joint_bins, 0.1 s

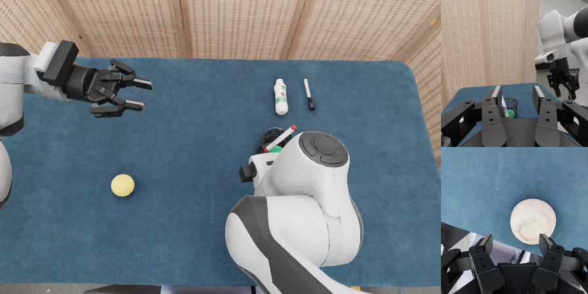R joints 29 -24 -4 -167 18 133 -52, 249 -85 153, -23 18 -96, 29 -93 -24, 63. L joints -2 24 25 -118 -72 65 102, 485 177 293, -12 -99 0, -99 12 0, 42. Camera 173 -14 830, 36 2 -93, 8 -100 1

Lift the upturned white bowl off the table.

127 132 137 126 119 132 140 190 128 128 128 128 128 128 128 128
